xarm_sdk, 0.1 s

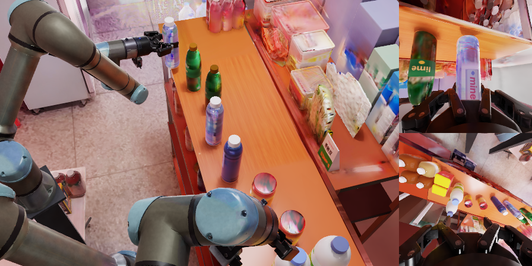R 381 -365 805, 49 2 -87, 0 100 2, 88. L 732 500 543, 97 -11 -22, 11 99 0, 58. Camera 79 -512 1539, 37 47 -80, 79 -62 0
right.set_servo_cartesian([381.3, -364.8, 805.0, 179.0, 29.2, 179.8])
right.set_gripper_position(850)
left.set_servo_cartesian([732.1, 500.3, 542.6, 179.7, 77.2, 173.5])
left.set_gripper_position(568)

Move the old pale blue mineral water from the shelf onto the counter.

left.set_servo_cartesian([744.2, 498.1, 537.1, 181.6, 77.2, 176.4])
left.set_gripper_position(181)
